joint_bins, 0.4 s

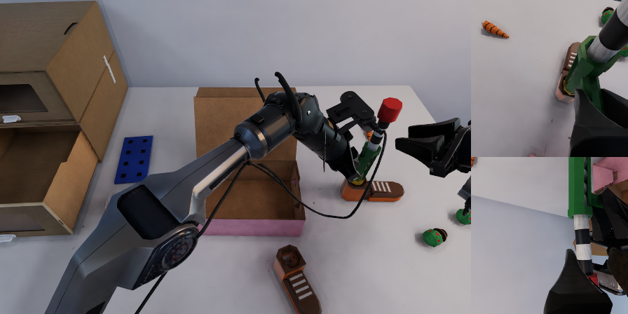R joints -32 79 -50 76 65 74, 350 -270 221, 68 57 -45, -64 76 0, 37. L joints -50 137 -134 -23 54 37, 375 -197 137, 15 -66 -74, -97 -24 1, 17. Camera 10 31 575, 65 1 -76, -1 -100 -1

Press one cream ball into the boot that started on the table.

128 128 128 128 128 128 93 128 127 137 125 120 133 4
